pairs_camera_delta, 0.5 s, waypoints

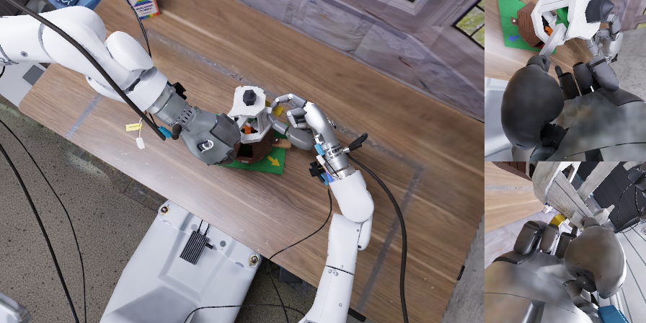R 66 -116 713, -95 -21 24, -26 95 -20, 12, tips -32 -156 234, -32 -174 235, -13 -152 139, 9 -147 136, 26 -157 126. L -45 -45 693, 27 -16 95, 81 58 -13, 25, tips -35 141 237, -34 174 237, -12 143 142, 9 141 144, 23 151 131. Camera 956, 0 -23 -97

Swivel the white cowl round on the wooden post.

R: position x=-1 y=+0 z=+0 rotation rx=+0.0 ry=+0.0 rz=-0.1 grip=-12 index index_x=+0 index_y=+0 index_z=+0 | L: position x=+8 y=-8 z=+41 rotation rx=-0.4 ry=+1.3 rz=+0.5 grip=+3 thumb thumb_x=+0 thumb_y=+1 thumb_z=+0 index index_x=+0 index_y=+0 index_z=+0 middle middle_x=+0 middle_y=+0 middle_z=+0
